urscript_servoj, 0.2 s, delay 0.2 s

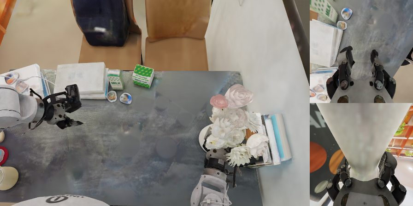R joints -120 -101 115 -119 96 8 4, 335 -407 147, 94 -32 -14, 32 95 1, 93. L joints 38 -36 -33 -111 26 -22 -61, 388 131 169, 17 -47 -86, -94 -34 0, 49. Camera 161 -176 871, 37 2 -93, 1 -100 -2
servoj([-2.0903, -1.7554, 2.0010, -2.0745, 1.6774, 0.1358, 0.0653]) # right
rq_move(57) # right
servoj([0.6686, -0.6323, -0.5747, -1.9442, 0.4511, -0.3839, -1.0606]) # left
rq_move(150) # left

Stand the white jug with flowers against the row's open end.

servoj([-2.1849, -1.7097, 2.0363, -2.0658, 1.7486, 0.1557, 0.1452]) # right
rq_move(145) # right
rq_move(149) # left
